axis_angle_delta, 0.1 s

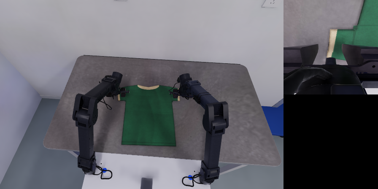R 491 -198 41, 37 2 -93, -7 100 -1, 50. L 462 231 42, 33 4 -94, -7 100 1, 49. Camera -138 25 972, 55 4 -83, 8 -100 1

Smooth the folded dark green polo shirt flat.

right position: 0.4 0.2 -1.1; rotation: 0.05 0.75 0.66 0.1; gripper: 5.0
left position: 0.6 -0.1 -1.2; rotation: -0.86 -0.46 -0.21 0.2; gripper: 5.0
